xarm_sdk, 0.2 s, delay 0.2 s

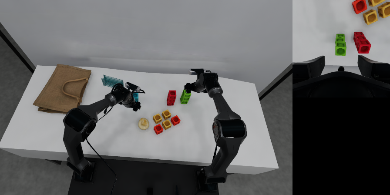R 439 -242 255, 32 5 -95, -10 99 2, 70. L 357 110 175, 24 -9 -97, 38 92 1, 66. Camera -121 2 1101, 50 2 -86, 7 -100 2
right.set_servo_cartesian([439.1, -241.8, 254.6, 179.1, 18.6, -174.3])
right.set_gripper_position(596)
left.set_servo_cartesian([356.8, 110.0, 174.8, 179.5, 14.7, 157.5])
left.set_gripper_position(564)

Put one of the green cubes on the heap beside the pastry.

right.set_servo_cartesian([483.9, -236.4, 205.4, 179.6, 12.0, -175.9])
right.set_gripper_position(595)
left.set_servo_cartesian([359.2, 165.0, 173.7, 179.6, 14.7, 159.0])
left.set_gripper_position(573)
